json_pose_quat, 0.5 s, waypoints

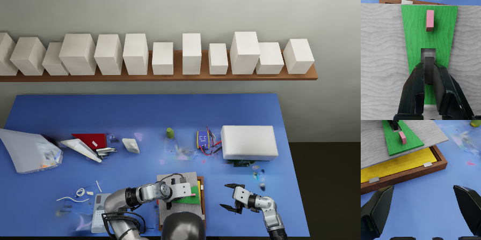R 226 -156 94, 26 82 -50, 95 -31 -1, 75. L 217 33 93, 6 -44 -90, -99 -15 1, 10. Camera 49 15 1095, 46 2 -89, 4 -100 -1
{"right": {"position": [0.226, -0.156, 0.094], "rotation": [0.298, -0.703, -0.508, -0.399], "gripper": 0.075}, "left": {"position": [0.217, 0.033, 0.093], "rotation": [0.151, 0.738, -0.635, 0.170], "gripper": 0.010}}

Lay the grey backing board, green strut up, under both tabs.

{"left": {"position": [0.201, 0.028, 0.089], "rotation": [0.168, 0.703, -0.670, 0.169], "gripper": 0.000}}
